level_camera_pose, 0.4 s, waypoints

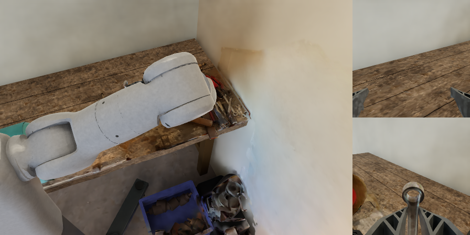R -163 612 603, -90 22 38, 38 -3 92, 10. L -991 624 267, 14 26 96, 99 1 -14, 83. Camera 846, 0 79 61, 100 0 0
R459653401410522538538497592010 L252656317514526596599501486083

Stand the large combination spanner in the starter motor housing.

R461667400410522537538497593000
